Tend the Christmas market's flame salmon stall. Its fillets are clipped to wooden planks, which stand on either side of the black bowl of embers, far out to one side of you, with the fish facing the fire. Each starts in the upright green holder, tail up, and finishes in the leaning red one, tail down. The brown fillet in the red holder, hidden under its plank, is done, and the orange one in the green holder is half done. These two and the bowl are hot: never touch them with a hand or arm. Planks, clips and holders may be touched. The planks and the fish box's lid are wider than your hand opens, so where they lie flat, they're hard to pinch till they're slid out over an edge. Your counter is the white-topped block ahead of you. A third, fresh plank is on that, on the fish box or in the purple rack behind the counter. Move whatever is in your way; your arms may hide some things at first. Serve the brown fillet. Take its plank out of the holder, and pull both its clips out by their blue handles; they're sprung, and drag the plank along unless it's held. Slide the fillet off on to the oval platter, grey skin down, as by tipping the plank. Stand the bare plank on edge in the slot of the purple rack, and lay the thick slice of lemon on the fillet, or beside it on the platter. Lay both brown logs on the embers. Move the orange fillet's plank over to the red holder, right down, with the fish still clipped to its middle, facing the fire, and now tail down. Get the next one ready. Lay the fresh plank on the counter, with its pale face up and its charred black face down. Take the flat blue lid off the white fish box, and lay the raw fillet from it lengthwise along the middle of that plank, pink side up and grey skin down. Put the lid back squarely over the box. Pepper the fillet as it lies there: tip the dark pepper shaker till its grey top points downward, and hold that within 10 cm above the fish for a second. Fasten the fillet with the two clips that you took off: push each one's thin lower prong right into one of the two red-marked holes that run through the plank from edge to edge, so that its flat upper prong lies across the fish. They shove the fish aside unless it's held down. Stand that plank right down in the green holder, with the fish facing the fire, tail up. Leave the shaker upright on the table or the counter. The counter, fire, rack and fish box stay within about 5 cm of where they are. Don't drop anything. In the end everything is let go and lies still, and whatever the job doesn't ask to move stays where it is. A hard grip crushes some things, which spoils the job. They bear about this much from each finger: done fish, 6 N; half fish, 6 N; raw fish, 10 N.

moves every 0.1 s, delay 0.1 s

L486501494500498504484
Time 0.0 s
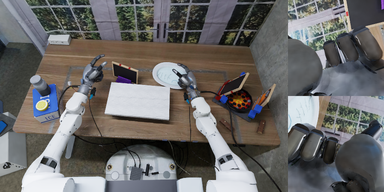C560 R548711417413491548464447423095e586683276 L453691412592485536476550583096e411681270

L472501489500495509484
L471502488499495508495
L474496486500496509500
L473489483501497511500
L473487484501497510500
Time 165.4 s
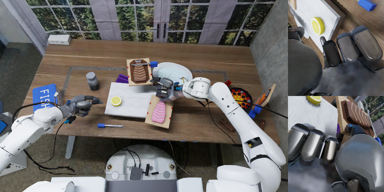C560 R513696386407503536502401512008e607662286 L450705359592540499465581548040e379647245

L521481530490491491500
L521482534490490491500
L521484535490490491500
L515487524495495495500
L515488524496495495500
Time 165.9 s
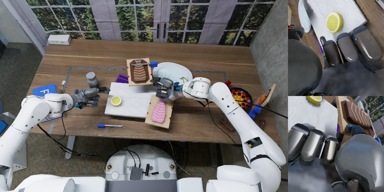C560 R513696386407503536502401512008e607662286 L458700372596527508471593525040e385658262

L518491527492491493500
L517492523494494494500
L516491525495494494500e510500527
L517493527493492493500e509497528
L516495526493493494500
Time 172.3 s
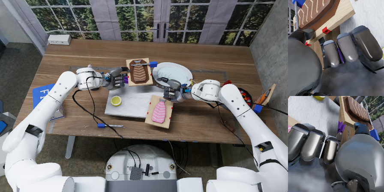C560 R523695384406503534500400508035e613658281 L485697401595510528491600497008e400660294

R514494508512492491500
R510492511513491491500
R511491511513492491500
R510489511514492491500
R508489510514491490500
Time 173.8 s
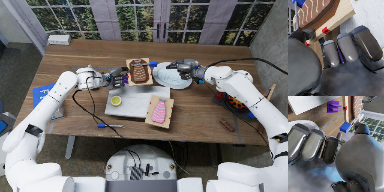C560 R534680397409541503467432434035e619643284 L485697401595509528491600497008e400660294

R494490505512490490500
R493491505512490489500
R492493504511490489500
R491493504511490489500e496502507
R490496506511490489500e495504508
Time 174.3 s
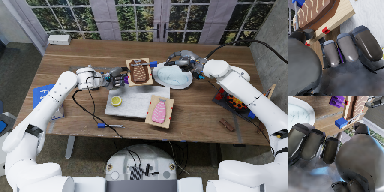C560 R532676400419558499469455416035e619641287 L485697401595509528491600497008e400660294

R488497506511490489500
R489501507510491489500
R489503507510490489500
R488506508510490488500
R489509510509491488500
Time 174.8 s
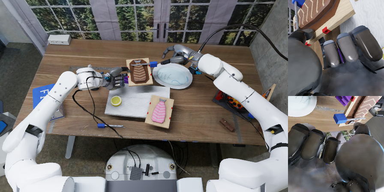C560 R527675404433574500478480405035e616642292 L485697401595509528491600497008e400660294

R489511510509491489500
R491512510508491490500
R494511507505494492500
R496509506503496494500
R497507505503496496500
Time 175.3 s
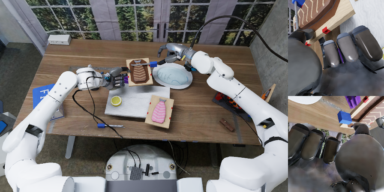C560 R522680408446584503490497401035e612643297 L485697401595509528491600497008e400660294

R497507505503497496500
R498508505502497496500
R497507504502497497500
R498506505503498496500
R498505503502498497500
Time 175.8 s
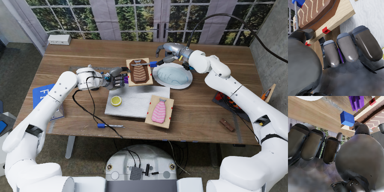C560 R521683410452588505495503400035e611643300 L485697401595509528491600497008e400660294

R498502501
R500502501
hold
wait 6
R497507500
R494512501
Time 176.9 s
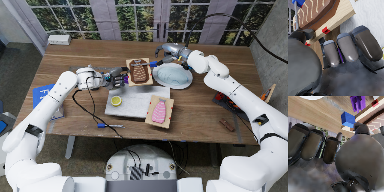C560 R520684411454588505497504400035e610643300 L485697401595509528491600497008e400660294

R492515500500500501500
R495511499
R496509498
R496508500
R496509499501500501500
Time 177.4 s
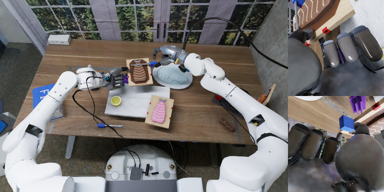C560 R518688411453588505497505400035e608646301 L485697401595509528491600497008e400660294

R497509499
R497510499
R496509499
R497506499
R499504499
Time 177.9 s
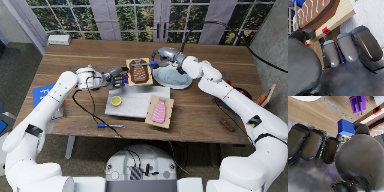C560 R516692411452588506497505400035e607647301 L485697401595509528491600497008e400660294

R500502500
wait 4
R500501500500500500495
R500501500500500500495
R500500500500499500493
R500500500500499500493
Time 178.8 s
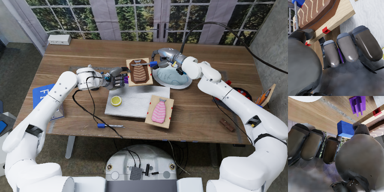C560 R516692411452588506497505400031e607648301 L485697401595509528491600497008e400660294

R500500500500500500493
R500499500500500500493
R499499499500500500493
R500499500500500500493
R500499500500500500494
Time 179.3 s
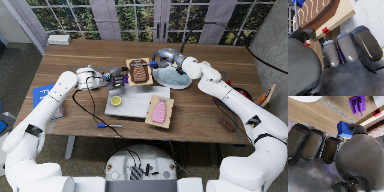C560 R516693411452588506497505400015e607648301 L485697401595509528491600497008e400660294

R500500500500500500495
R500500500500500500495
R500500500500500500495
R500500500500500500507
hold
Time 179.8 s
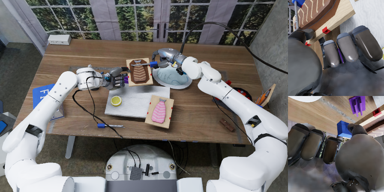C560 R516693411452588506497505400014e607648301 L485697401595509528491600497008e400660294

hold
hold
R508500501
R516500502
R527501504
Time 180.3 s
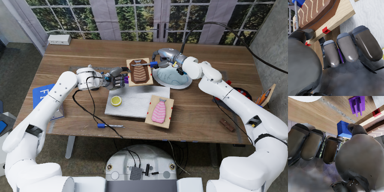C560 R517692411452588506498505400014e607647301 L485697401595509528491600497008e400660294

R533502505 L498500501
R537503506
R538503505
R539503505
R538502505
